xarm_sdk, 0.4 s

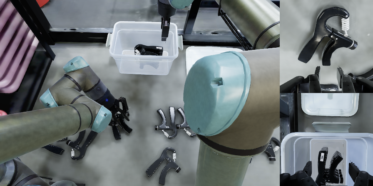R 691 -62 204, 0 0 -100, -100 2 0, 74. L 308 99 65, -35 -50 -79, 80 -59 2, 35. Camera 75 1 765, 47 5 -88, 5 -100 -2
right.set_servo_cartesian([690.6, -62.0, 203.5, 180.0, -0.1, -91.0])
right.set_gripper_position(715)
left.set_servo_cartesian([308.4, 98.9, 65.4, 178.7, 37.9, 52.8])
left.set_gripper_position(344)

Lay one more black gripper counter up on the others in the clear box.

right.set_servo_cartesian([690.8, -62.2, 203.5, 180.0, -0.2, -91.0])
right.set_gripper_position(712)
left.set_servo_cartesian([305.2, 98.8, 62.5, 180.2, 37.8, 54.6])
left.set_gripper_position(341)
